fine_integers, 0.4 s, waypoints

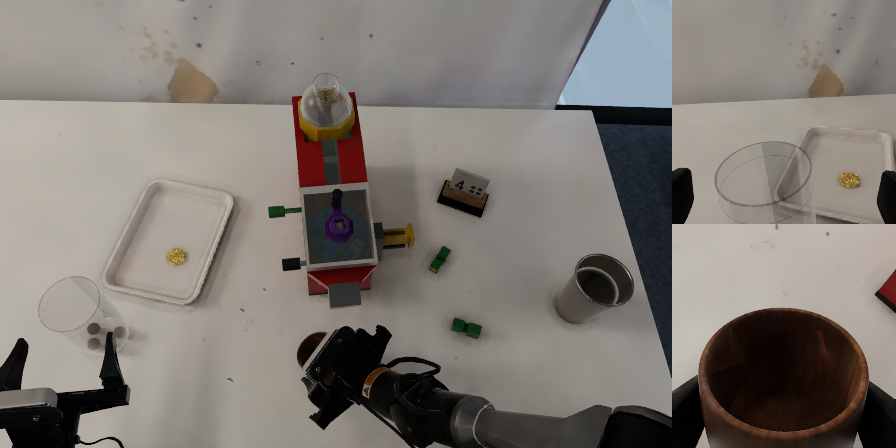R 210 -9 60, 44 53 -72, 80 -59 6, 75. L 185 325 197, 98 16 -12, 14 -98 -13, 100. Camera -5 -18 854, 50 0 -86, 2 -100 1
21004,-918,5992,-23760,-12385,-9923,7542,18516,32518,19699,-22198,-295,-19440,9980

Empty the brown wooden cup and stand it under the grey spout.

22423,1214,5944,-24486,-5643,-14372,6336,18517,32515,19707,-22198,-298,-19445,9980
